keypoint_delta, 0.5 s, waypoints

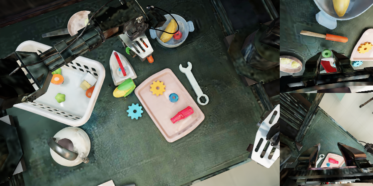R 320 586 -10, 16 98 -7, -52 3 -85, 62. L -33 667 275, -4 100 -3, 61 0 -79, 32. Camera 701, 0 98 19, 100 0 0

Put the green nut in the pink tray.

R500500500502500503497501496 L500469500495499516515500490
